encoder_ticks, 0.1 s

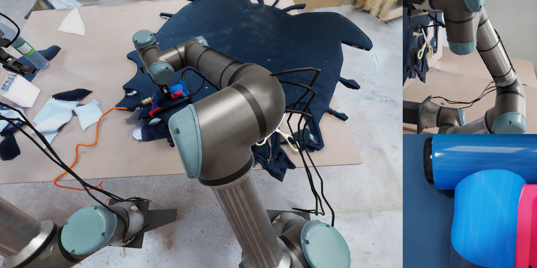R joints 123 -41 65 -113 -90 -86, 581 224 24, -2 -2 -100, -88 -48 2, 49. L joints 124 -53 50 -11 -134 -104, 432 534 391, -19 -97 -16, 5 -17 98, 88. Camera 70 -23 741, 39 7 -92, 7 -100 -5
3444,1586,2786,764,1022,1071,49,3462,1450,2620,1925,521,862,88

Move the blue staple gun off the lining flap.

3444,1584,2786,766,1022,1071,9,3462,1450,2620,1925,521,862,88
